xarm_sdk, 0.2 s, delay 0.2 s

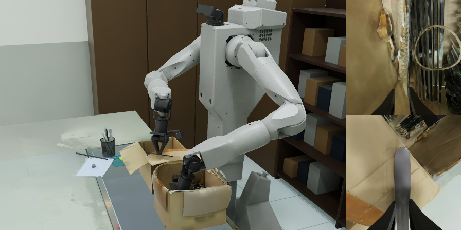R 510 320 252, 16 19 -97, 63 73 25, 16. L 508 524 91, 29 -3 -96, -94 15 -29, 16. Camera 988 1747 974, -33 -88 -34, -93 36 0
right.set_servo_cartesian([509.8, 320.2, 251.7, 165.6, -0.2, 139.2])
right.set_gripper_position(148)
left.set_servo_cartesian([508.3, 524.3, 90.8, -162.9, 0.8, -98.7])
left.set_gripper_position(154)

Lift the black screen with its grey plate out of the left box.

right.set_servo_cartesian([510.6, 319.0, 250.9, 165.7, -0.2, 139.1])
right.set_gripper_position(0)
left.set_servo_cartesian([507.6, 523.5, 89.5, -162.9, 0.6, -98.6])
